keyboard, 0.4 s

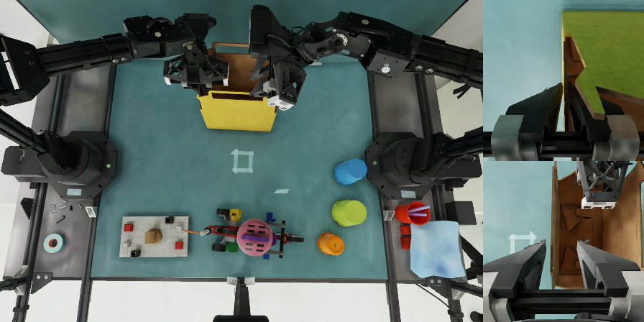R 33 516 281, -58 81 2, 3 0 100, 33. L -106 643 336, 2 100 0, 100 -2 -4, 2. Camera 784, 0 98 21, 100 0 0

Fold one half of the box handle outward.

R> a6 f7 s5 i1 e2 L> x2
